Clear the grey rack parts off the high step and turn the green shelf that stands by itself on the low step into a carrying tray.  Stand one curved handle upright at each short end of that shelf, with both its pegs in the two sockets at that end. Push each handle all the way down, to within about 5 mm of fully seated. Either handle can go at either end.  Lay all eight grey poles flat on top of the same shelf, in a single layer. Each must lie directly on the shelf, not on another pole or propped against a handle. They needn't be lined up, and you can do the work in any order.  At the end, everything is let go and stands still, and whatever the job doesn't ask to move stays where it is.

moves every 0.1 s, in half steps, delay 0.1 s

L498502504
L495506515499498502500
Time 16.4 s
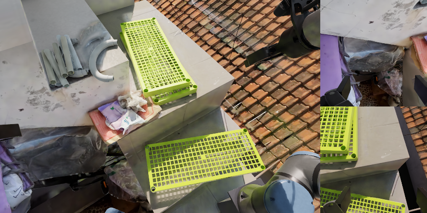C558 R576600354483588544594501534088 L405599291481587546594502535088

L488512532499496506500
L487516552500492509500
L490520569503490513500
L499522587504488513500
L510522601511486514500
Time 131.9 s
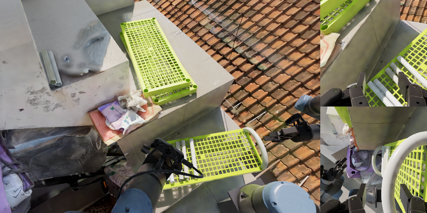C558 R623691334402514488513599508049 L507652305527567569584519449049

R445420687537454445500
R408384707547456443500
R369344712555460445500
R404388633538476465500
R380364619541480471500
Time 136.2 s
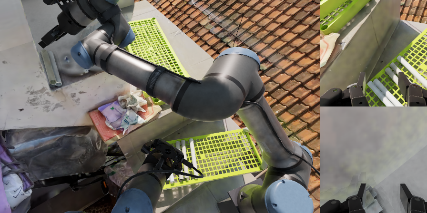C558 R394605387414550491507529595049 L507652305527567569584519449049

hold
hold
R491510500500500500460
R481516497500500500460
R475520496500500500460
R476518495499500502469
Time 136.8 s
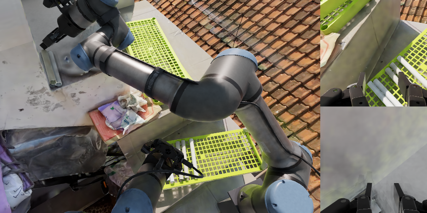C558 R391607387414550491507529595016 L507652305527567569584519449049

R478522496500500500485
R477522493500500500492
R481516493
R482516491
R498502490
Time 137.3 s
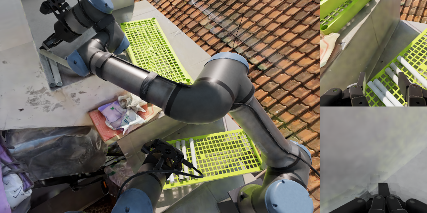C558 R387612386414550491507529595001 L507652305527567569584519449049

R505500480
R515498474
R516494472
R514494471
R514496471
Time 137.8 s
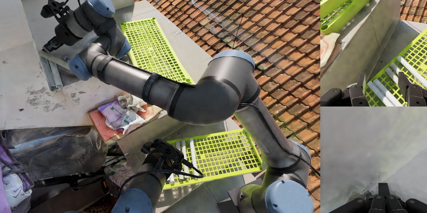C558 R390612381414550491507529595000 L507652305527567569584519449049

R514496471
R514498471
R514500471
R514500471
R500500500
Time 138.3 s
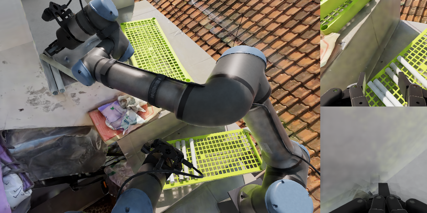C558 R392612377414550491507529595000 L507652305527567569584519449049

R500500500
R500496500
R497490501
R500496500
hold
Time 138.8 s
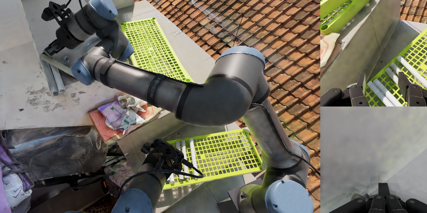C558 R392612377414550491507529595000 L507652305527567569584519449049

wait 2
R500496504
R499496511
R498494517
R496496521
R498496517
